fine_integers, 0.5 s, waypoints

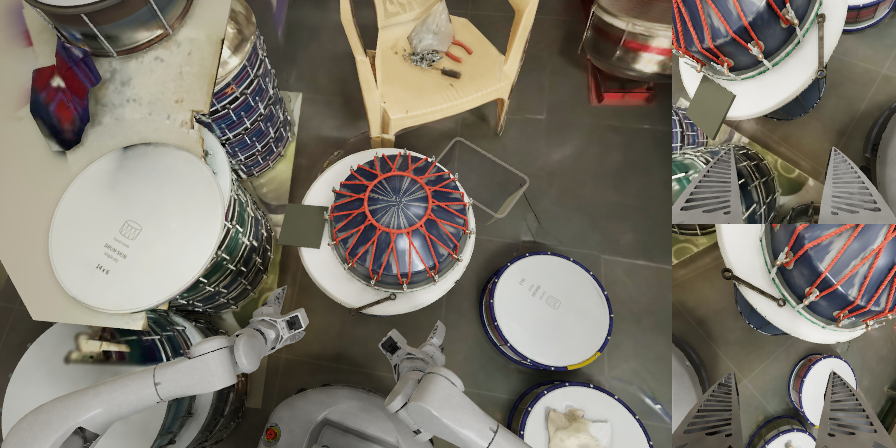R 520 -77 151, 39 -6 -92, 81 -45 37, 119. L 489 267 128, 38 -1 -92, -73 -62 -30, 119. Base. Camera 437 32 1204, 28 18 -94, 33 -94 -8
51982,-7695,15089,24368,14808,4473,11899,48870,26681,12751,-26366,12815,-5350,11917,0,0,0

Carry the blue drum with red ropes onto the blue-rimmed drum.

52005,-7667,15099,24378,14802,4488,11899,48878,26683,12754,-26364,12814,-5353,11917,2271,898,-170
